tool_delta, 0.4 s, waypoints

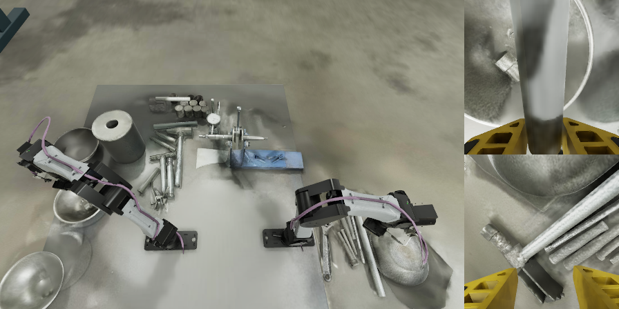R 536 836 237, 28 94 22, -61 35 -71, 45. L -548 818 364, -5 99 9, 13 -8 99, 24. Camera 969, 2 85 52, 100 -2 0

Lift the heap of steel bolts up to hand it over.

R544623500461500556500 L498473505511492491476
